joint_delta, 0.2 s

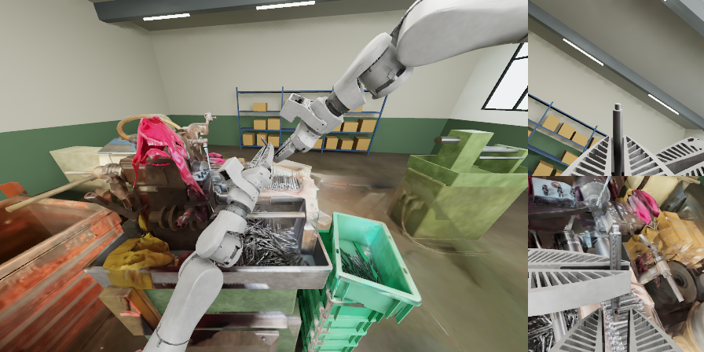R joints 100 -53 -124 -122 92 -44 13, 568 -22 183, 53 48 -70, 84 -33 42, 25. L joints 61 11 21 -141 -32 8 9, 562 12 219, 84 -34 43, -51 -75 42, 8. Base. Camera 57 24 359, 89 1 -45, 1 -100 0

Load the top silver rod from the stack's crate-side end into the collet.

R512491500496500494513501 L500500500500500500500492 B500500500
